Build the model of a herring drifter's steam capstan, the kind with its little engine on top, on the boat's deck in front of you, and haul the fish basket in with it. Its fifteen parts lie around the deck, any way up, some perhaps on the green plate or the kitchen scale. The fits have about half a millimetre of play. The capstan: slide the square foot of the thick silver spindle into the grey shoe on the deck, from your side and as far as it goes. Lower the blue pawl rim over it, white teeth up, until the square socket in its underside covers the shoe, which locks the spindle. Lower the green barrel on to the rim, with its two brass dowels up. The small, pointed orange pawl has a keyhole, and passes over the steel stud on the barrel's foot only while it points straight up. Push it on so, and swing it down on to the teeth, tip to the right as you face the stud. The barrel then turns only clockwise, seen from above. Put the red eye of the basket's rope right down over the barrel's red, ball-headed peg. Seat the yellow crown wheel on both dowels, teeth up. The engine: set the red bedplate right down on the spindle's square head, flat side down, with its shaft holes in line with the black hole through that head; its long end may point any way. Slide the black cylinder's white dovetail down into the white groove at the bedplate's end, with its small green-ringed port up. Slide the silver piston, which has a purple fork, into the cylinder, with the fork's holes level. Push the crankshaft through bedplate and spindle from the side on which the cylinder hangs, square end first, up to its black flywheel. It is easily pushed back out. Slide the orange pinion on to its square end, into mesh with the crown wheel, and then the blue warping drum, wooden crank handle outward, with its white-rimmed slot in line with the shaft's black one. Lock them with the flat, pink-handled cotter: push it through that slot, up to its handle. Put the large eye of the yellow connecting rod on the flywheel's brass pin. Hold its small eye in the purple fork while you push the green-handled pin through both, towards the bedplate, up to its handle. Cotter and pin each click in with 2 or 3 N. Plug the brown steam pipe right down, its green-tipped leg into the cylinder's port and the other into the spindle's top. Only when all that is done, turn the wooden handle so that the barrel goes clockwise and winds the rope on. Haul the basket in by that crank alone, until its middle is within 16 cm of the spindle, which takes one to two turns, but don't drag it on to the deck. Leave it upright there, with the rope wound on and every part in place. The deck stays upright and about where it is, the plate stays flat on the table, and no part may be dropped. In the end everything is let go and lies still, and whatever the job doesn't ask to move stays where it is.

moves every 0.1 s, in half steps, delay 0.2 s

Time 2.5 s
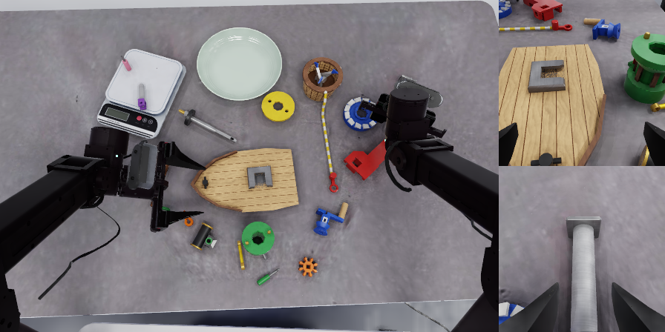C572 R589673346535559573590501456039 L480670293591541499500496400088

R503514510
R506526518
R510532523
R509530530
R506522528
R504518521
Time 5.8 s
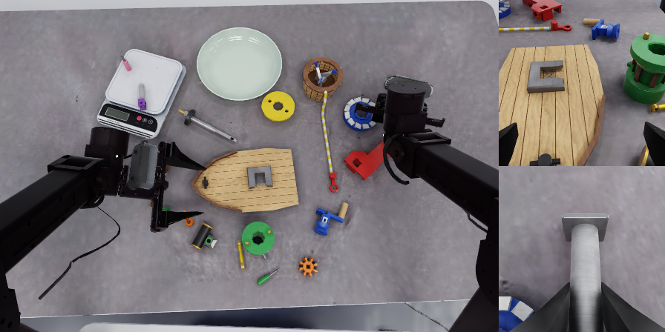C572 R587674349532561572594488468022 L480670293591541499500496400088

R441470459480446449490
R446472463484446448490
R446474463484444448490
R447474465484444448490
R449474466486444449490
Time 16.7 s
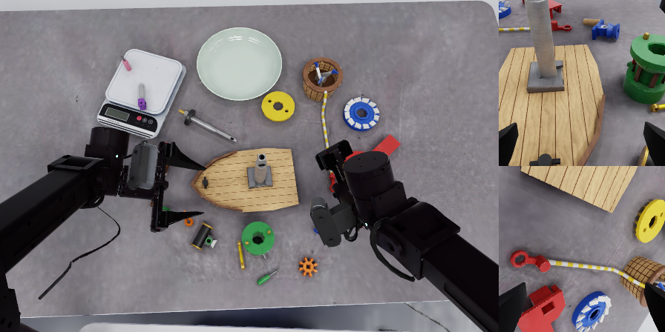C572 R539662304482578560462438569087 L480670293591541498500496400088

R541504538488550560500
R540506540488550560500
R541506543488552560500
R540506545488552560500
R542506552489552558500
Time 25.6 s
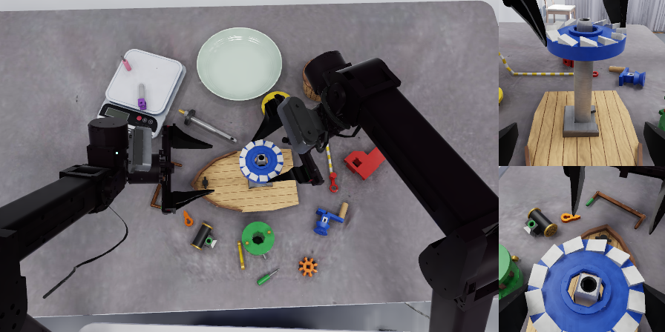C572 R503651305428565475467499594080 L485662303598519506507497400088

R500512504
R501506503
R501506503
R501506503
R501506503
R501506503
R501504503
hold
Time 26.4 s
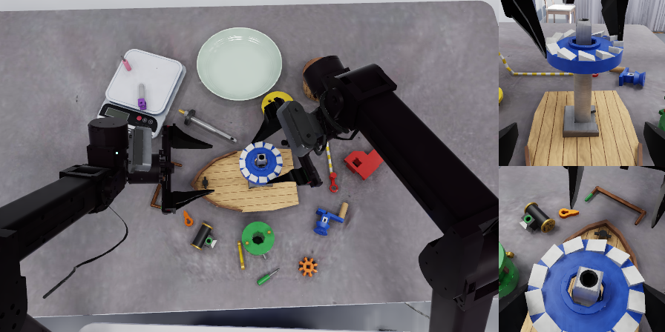C572 R503654305428565476467499594080 L485662303598519506507497400088

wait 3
R502504501
R502508501
R500512500
R499512502
R499512502
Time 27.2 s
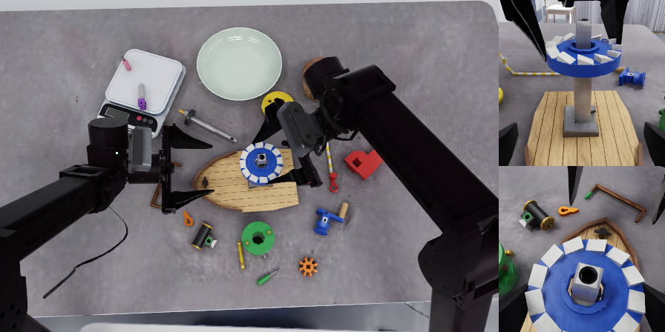C572 R503655306428565476467499594080 L485662303598519506507497400088

R500510500
R500506500
hold
hold
hold
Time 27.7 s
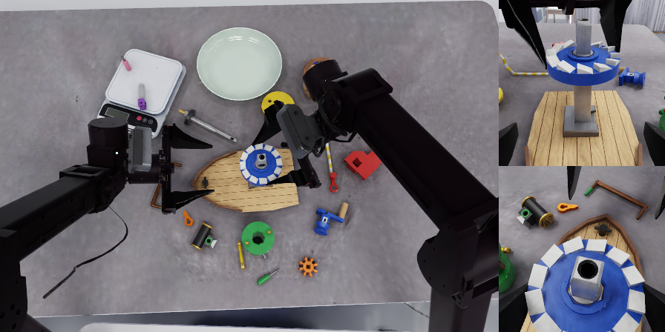C572 R503657306428565476467499594080 L485662303598519506507497400088

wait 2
R500532500
R500564500
R499582502
R498582504
R498556504
R498536504
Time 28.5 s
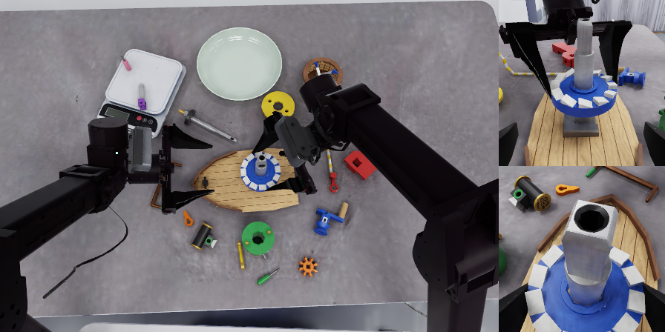C572 R503669305428565475467500594080 L485662303598519506507497400088

R498512506
R500504504
hold
hold
hold
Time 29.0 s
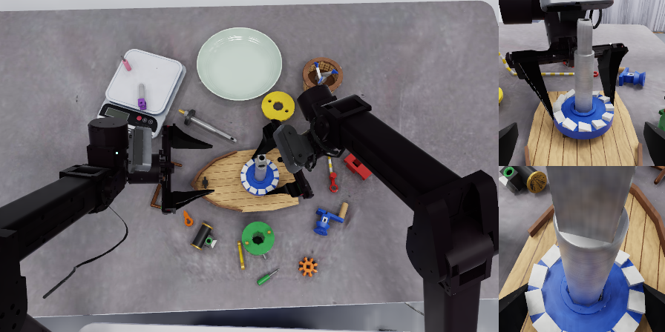C572 R503676305428565475467500594080 L485662303598519506507497400088

R499504502
R499510502
R499514502
R499516502
R500514500
R500516500502498501490
R500514500
R500514500
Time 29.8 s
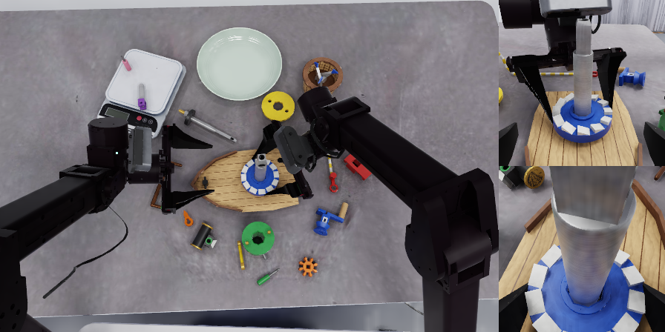C572 R503677306428565476467499594080 L485662303598519506507497400088

R500506500
R500504500
hold
R500504500
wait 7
R500502500501500498514
R500502500500500500509
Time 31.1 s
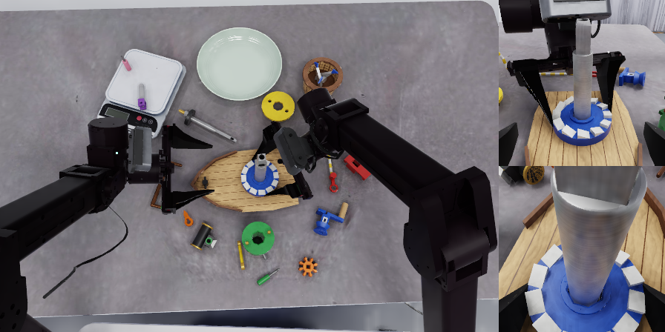C572 R503679306428564475467498594080 L485662303598519506507497400088

R500502500500500500507
R502502496
R502502494
R504502495
R502502496
hold
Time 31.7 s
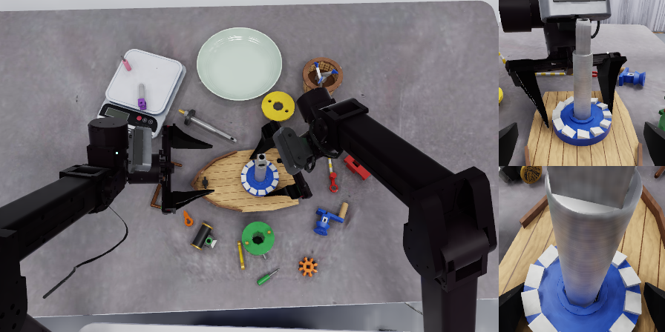C572 R503679306427565476466497594087 L485662303598519506507497400088

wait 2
R519484506
R537470511
R530472510
R511474509
R494478504501500507500
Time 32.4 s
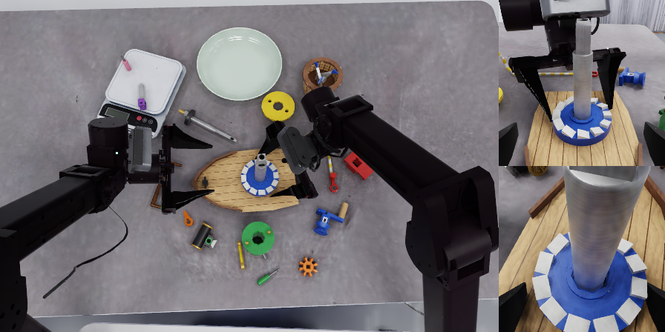C572 R507679307430567475466500594087 L485662303598519506507497400088

R490478503501500507500
R491478505501500507500
R493478506501500507500
R495482502501500507500
R496488500
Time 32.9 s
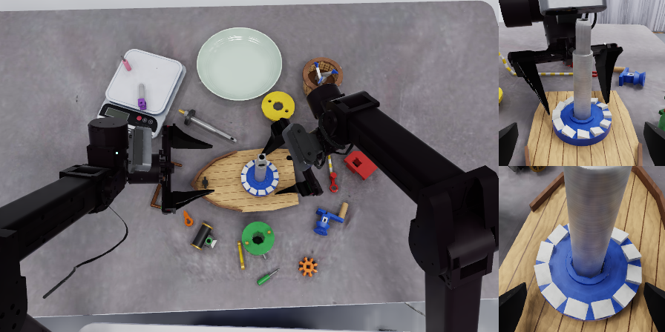C572 R508678307430567475466500594087 L485662303598519506507497400088

R497494501
hold
hold
R532480485500500500491
R564458470498498499491
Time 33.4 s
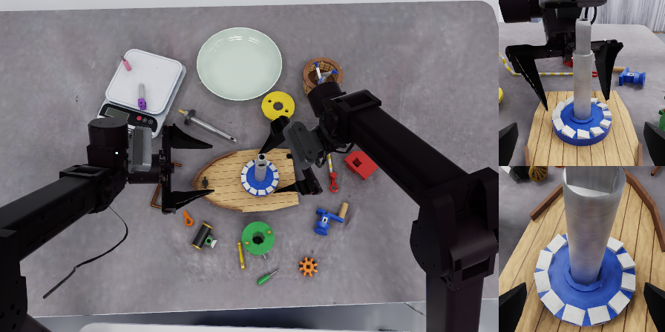C572 R507676307428565475466498594087 L485662303598519506507497400088

R570444429498496499495
R559444394498492499500
R524444374496488498500
R503444376498490499500
R468458405498492499500
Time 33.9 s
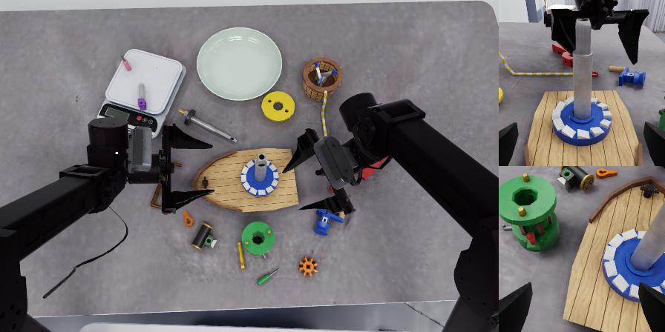C572 R519666296428565474465499594079 L485662303598519506507497400088

R442470435
R439502470496498498500
R447522493
R472522504
R490508504
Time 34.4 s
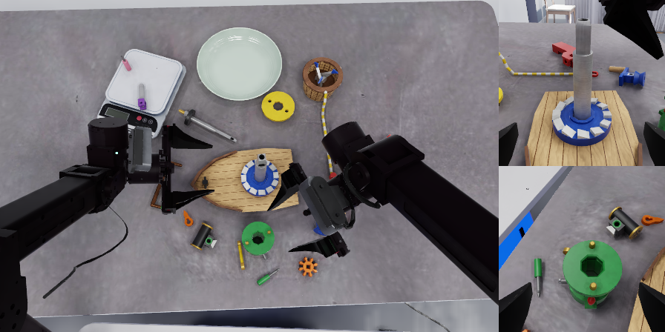C572 R510658275430564468458500591079 L485662303598519506507497400088

hold
hold
hold
R489516495
R480528492
R470540488
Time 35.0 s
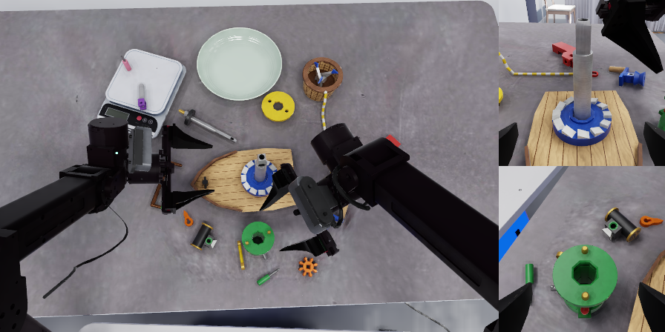C572 R508659275430564468458500591079 L485662303598519506507497400088

R470544490
R473538493
R480530496
R489518500
R497510503
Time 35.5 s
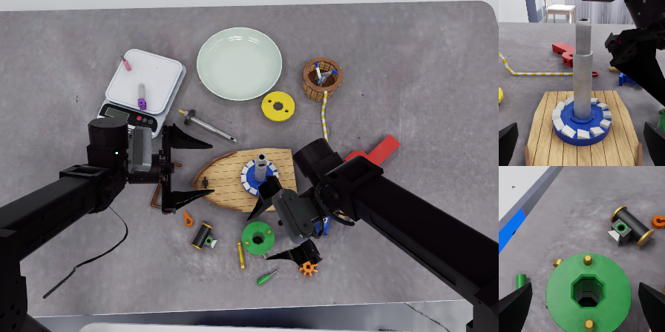C572 R502668272430564467458501591079 L485662303598519506507497400088

R499504502
hold
hold
hold
hold
hold
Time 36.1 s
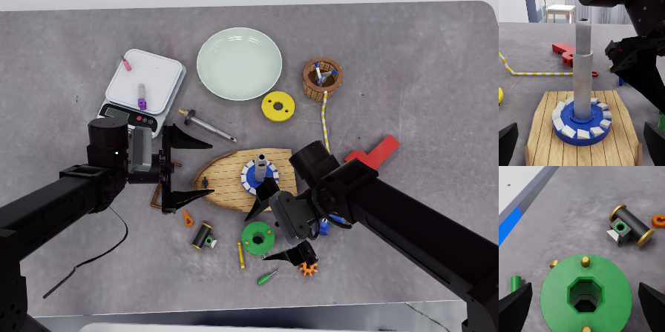C572 R501669272430564468459501591079 L485662303598519506507497400088

hold
R500500500502500501460
R500500500502500501460
R500500500500500500460
R500500500500500500460
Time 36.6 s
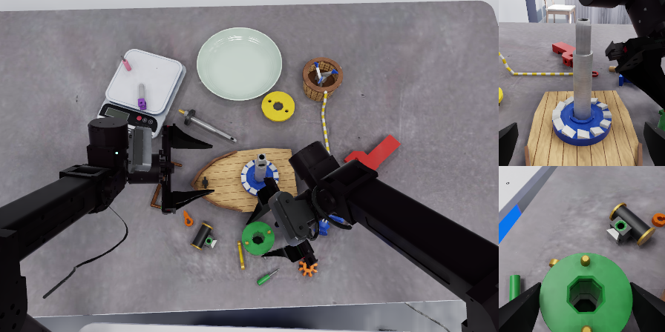C572 R501670272431565468459500591063 L485662303598519506507497400088

R500498500500500500460
R500498500500500500460
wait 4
R501478498 L498472499
R503456499 L496442498
R517428496500508504490 L494420500
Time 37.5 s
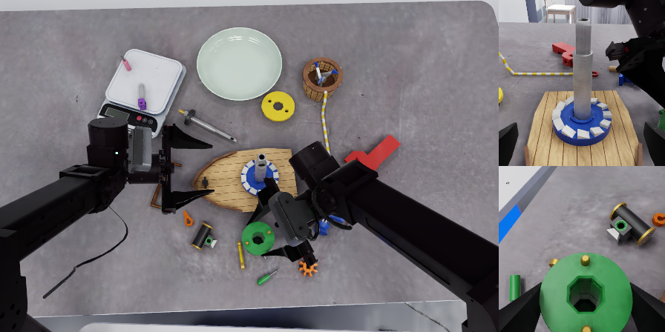C572 R501670272431565469459501591062 L485662303598519506507497400088

R533412494498514504490 L490418498
R538398518497522503490 L499446497
R537392541495528502490 L510470497
R522390567497532501490 L510490497
R511394578497534501490 L504494500
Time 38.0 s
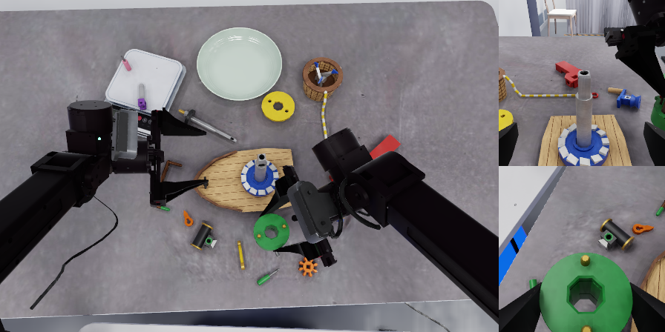C572 R507651275428565477469499595062 L484647303598518507507497400088

R495410586497532501490 L501496503
R486424592495532502490 L501496503
R475450587495526502490 L501496503
R471468581496520500490 L501496503
R474502558497514501490
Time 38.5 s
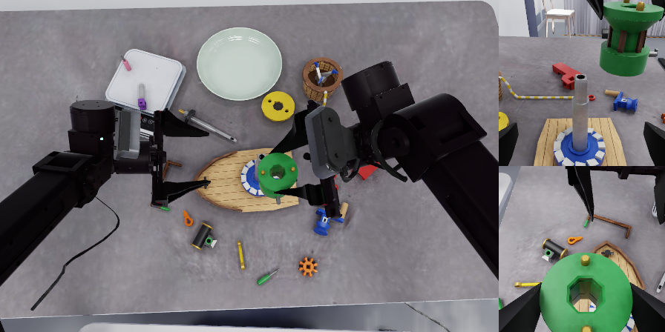C572 R508630293424565495491498600062 L485646302598518506507496400088

R478526538497510501490
R485520522
R490506513
R495496507
R496494505504500506490
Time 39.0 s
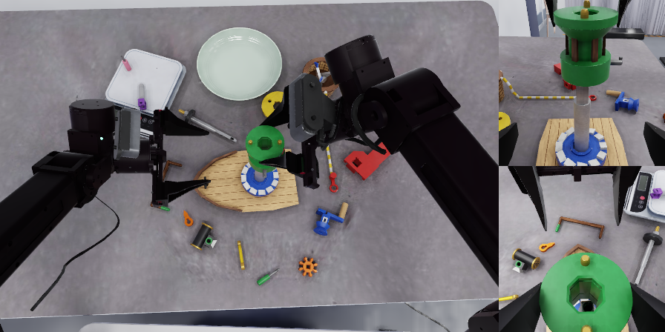C572 R504630306425566501503502600062 L485646303598519506507497400088

R496494505
R495494502
R496492500
R498496499
hold
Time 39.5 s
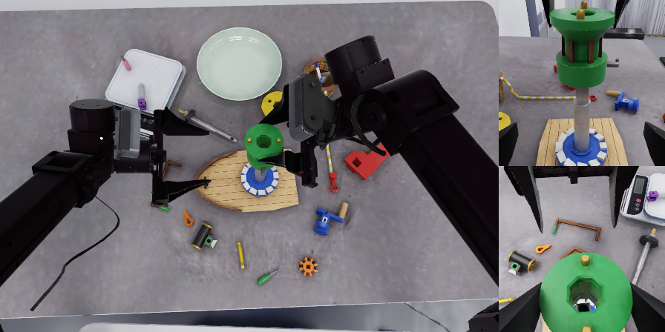C572 R503630307424565503503500600062 L485646303598519506507497400088

hold
hold
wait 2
R498502499
R497508501
R497512501
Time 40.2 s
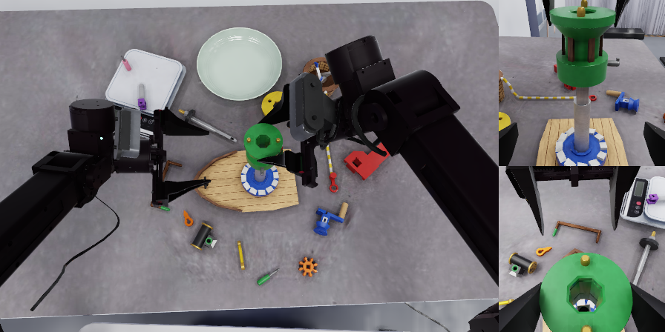C572 R503630307423564502503500600062 L485646303598519506507497400088

R498516499
R500516500
R500520500
R499524502
R499528502
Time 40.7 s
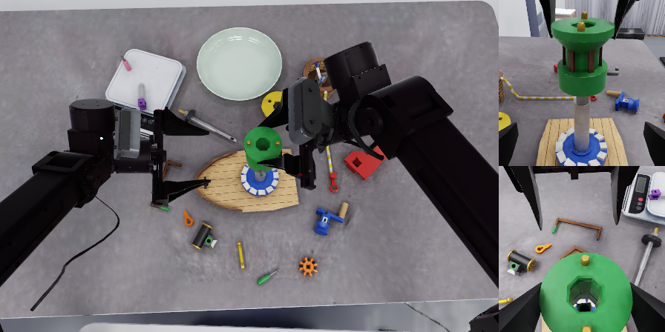C572 R503633307424564502503500600062 L485646303598519506507497400088

R499528502
R499516502
R498504504
hold
hold
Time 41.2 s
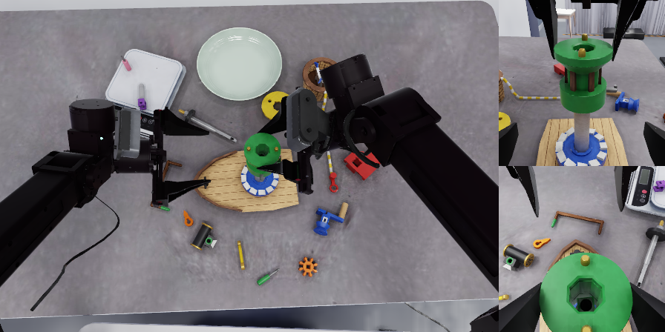C572 R503639307424564502503501600062 L485646303598519506507497400088

hold
R499502502
R499506502
R500510500
R500514500
R500512500
R500512500
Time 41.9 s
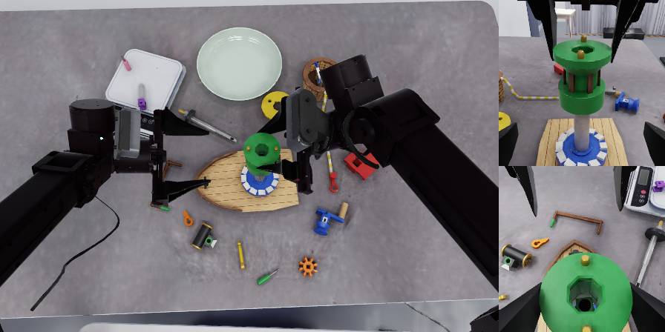C572 R503640307423564502503500600062 L485646303598519506507497400088

R499508502
R499504502
hold
hold
hold
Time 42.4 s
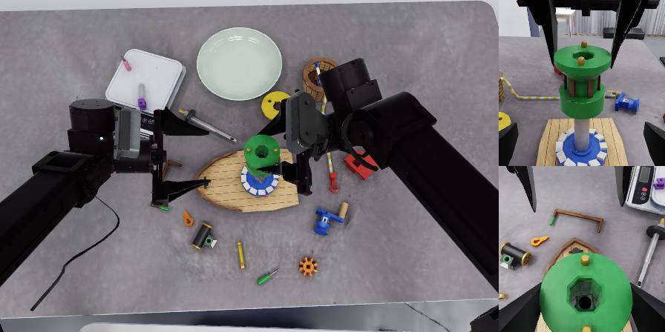C572 R503641307423564502503500600062 L485646303598519506507497400088

hold
R500524500
R500546500
R499560502
R499560502
R499558502
R499558502
R499542502
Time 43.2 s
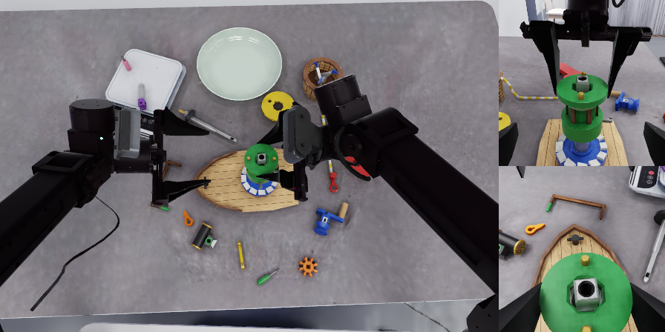C572 R503653307424564502503500600062 L485646303598519506507497400088

R499526502
R499516502
R499518502
R499512502
hold
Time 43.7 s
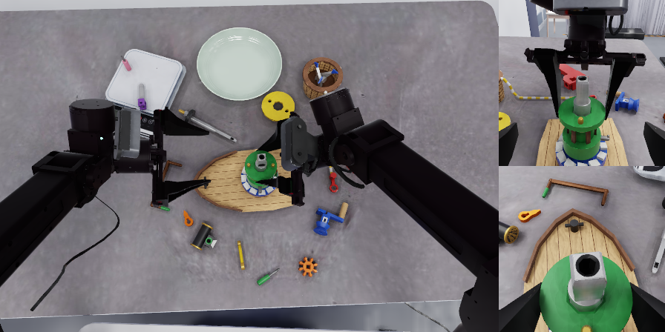C572 R503660307424565502503500600062 L485646303598519506507497400088

R498504499
hold
hold
hold
hold
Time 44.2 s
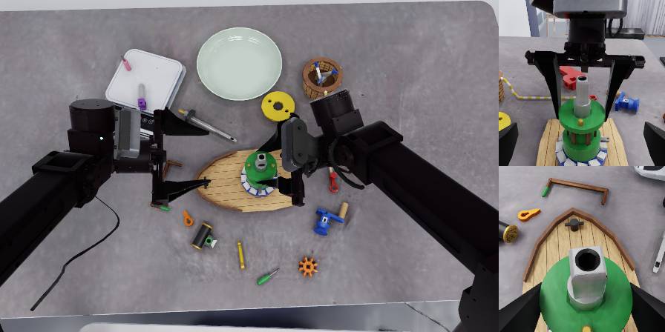C572 R503661307423564502503500600062 L485646303598519506507497400088

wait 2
R499502502501500498514
R499502502501500498509
R502502501499500497507
R507500499
R507500499
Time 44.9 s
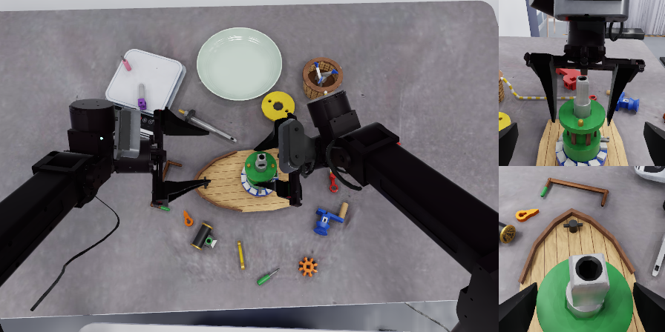C572 R502662307423564503502498600071 L485646303598519506507497400088

R505500498
hold
hold
hold
hold
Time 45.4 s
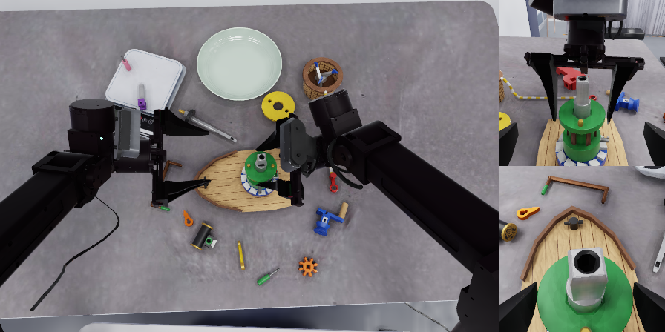C572 R503662307424565502503500600071 L485646303598519506507497400088

R518484499 L496484498485490509460
R535470499 L493468497472480516460
R551450497 L479488489455470525460
R558440496 L467522484445464529470
R547452491 L465546481437460532483
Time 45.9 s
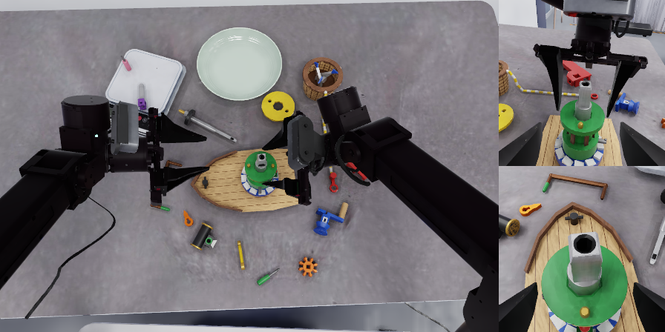C572 R506660307424565502504501600071 L485642303597524510513491401054

R534470490 L464548483436458534495
R516488492 L467544484438458535500
R504494495 L470540483438458535500
R497494497 L473540482439456533500
R497494497 L473540482439456533500
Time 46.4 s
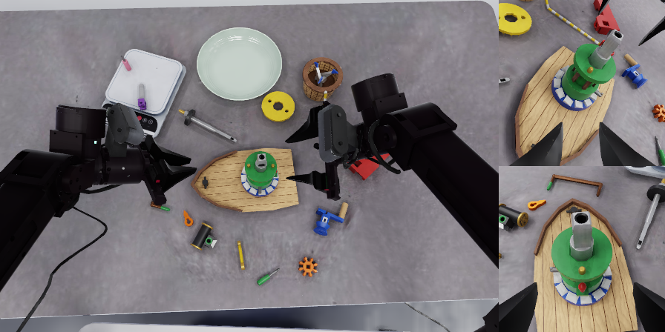C572 R517651307424565502504501600071 L477649299581555520547459422025

R497494497 L471544482436456534500
R497496497 L472542480436456534500
R499496497 L472542478437456537500
L472542478437458537500
L471542475438458535500
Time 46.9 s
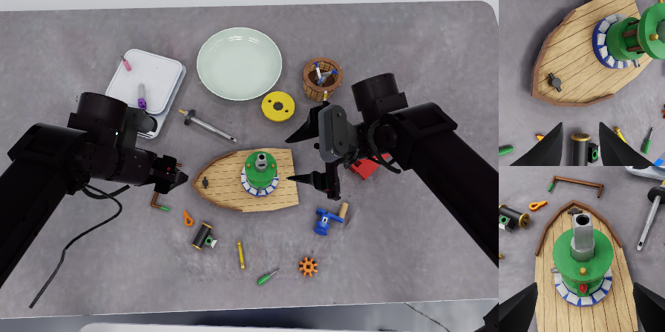C572 R516651307424565502503501600071 L471658295554584509582450472025

L470544473438456535500
L475544472438458535500
L476544473438458535500
L487544473446464532500
L495540474451468530500
